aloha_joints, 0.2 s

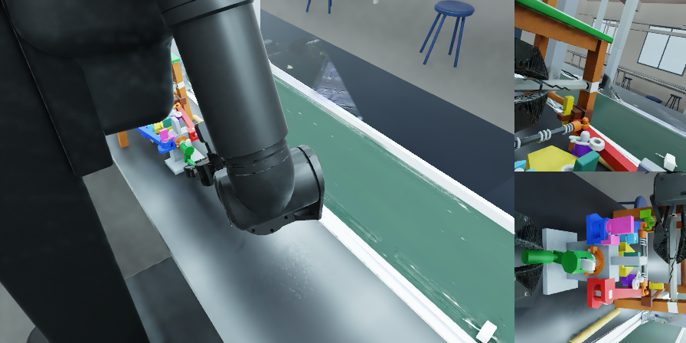R joints -9 -23 75 -81 0 -2 19, 130 157 38, -3 86 -51, 100 5 1, 17. L joints 58 29 -16 -104 -23 19 67, 121 408 145, 83 52 -17, 2 -34 -94, 16. Camera -169 -601 717, 42 62 -66, 83 -56 0
[1.005, 0.502, -0.277, -1.822, -0.402, 0.338, 1.169, 0.17, -0.165, -0.405, 1.301, -1.415, -0.008, -0.037, 0.339, 0.18]

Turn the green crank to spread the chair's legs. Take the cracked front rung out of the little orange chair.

[1.005, 0.502, -0.277, -1.822, -0.402, 0.338, 1.169, 0.00, -0.134, -0.433, 1.316, -1.507, 0.006, 0.013, 0.320, 0.00]
